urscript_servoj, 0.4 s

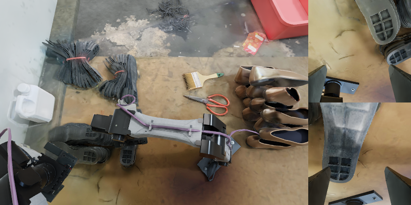R joints 40 116 103 -76 3 72, 279 33 106, 4 -2 -100, -53 -85 0, 72. L joints 4 99 109 -86 -1 -17, 318 245 230, 23 3 -97, 35 -93 5, 82. Camera 167 13 821, 25 -21 -95, -64 -77 0
servoj([0.6916, 2.0322, 1.8021, -1.3231, 0.0483, 1.2529]) # right
rq_move(44) # right
servoj([0.0723, 1.7353, 1.9087, -1.5084, -0.0178, -0.2958]) # left
rq_move(15) # left

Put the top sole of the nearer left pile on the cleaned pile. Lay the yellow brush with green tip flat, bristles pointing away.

servoj([0.5410, 1.8775, 1.5865, -1.2207, 0.0457, 0.8399]) # right
rq_move(46) # right
servoj([0.0374, 1.9033, 1.9664, -1.5210, -0.0287, -0.5415]) # left
rq_move(18) # left
